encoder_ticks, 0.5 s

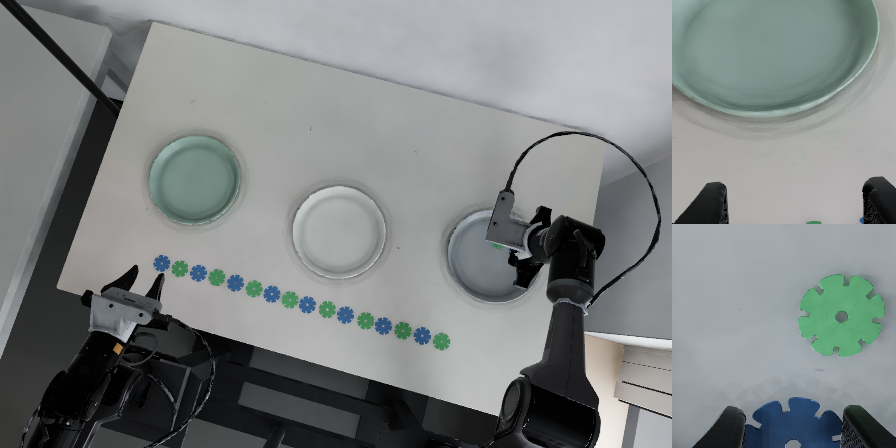R joints -6 121 -89 2 64 -92, 414 -321 56, 0 0 -100, 100 -6 0, 31. L joints -5 13 -5 4 24 -6, 174 294 127, 84 3 -55, 0 -100 -6, 43. Camera 224 -37 986, 15 6 -99, 29 -96 -1
1981,3425,1030,2067,2780,998,31,1991,2199,1995,2095,2323,1984,43

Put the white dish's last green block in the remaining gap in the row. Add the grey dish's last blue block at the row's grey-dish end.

1981,3425,1030,2067,2780,998,25,2004,2235,1988,2072,2263,2019,43
